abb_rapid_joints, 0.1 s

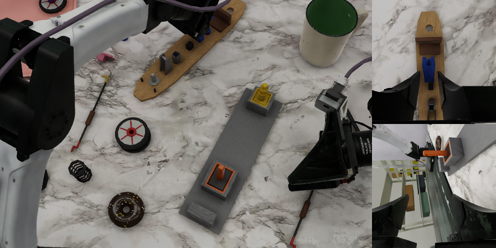R joints 1 100 42 -53 -77 -28, 173 -143 109, -7 98 -21, 14 -20 -97, 87. L joints -28 135 107 -16 10 11, 530 22 64, 56 -47 -68, -65 -76 -1, 33. Camera 1 -1 697, 41 6 -91, 4 -100 -5
T_ROB_R: MoveAbsJ [1.4,99.5,41.9,-52.5,-77.0,-28.1], vmax, fine, tool0;
T_ROB_R: g_MoveTo 87.0;
T_ROB_L: MoveAbsJ [-27.5,134.7,106.9,-16.3,10.5,10.9], vmax, fine, tool0;
T_ROB_L: g_MoveTo 33.4;

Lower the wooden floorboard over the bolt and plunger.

T_ROB_L: MoveAbsJ [-27.5,137.8,107.0,-14.7,10.3,10.4], vmax, fine, tool0;
T_ROB_L: g_MoveTo 33.6;
